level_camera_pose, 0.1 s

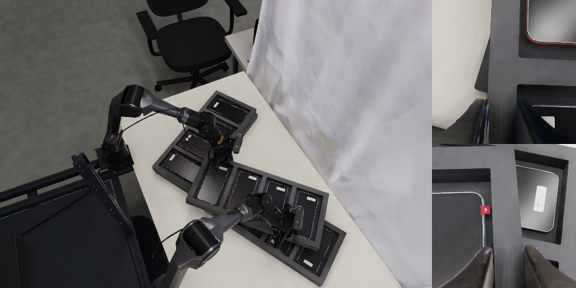R 270 1100 336, 60 75 -26, -34 -4 -94, 19. L 54 1091 629, 37 92 -14, -34 -1 -94, 19. Camera 1200, 0 84 55, 100 0 0
R568775334560575474466496406019 L513773407537592486466499406019

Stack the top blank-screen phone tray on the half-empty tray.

R571769323561572468456498410000 L524768402539590480455500411000
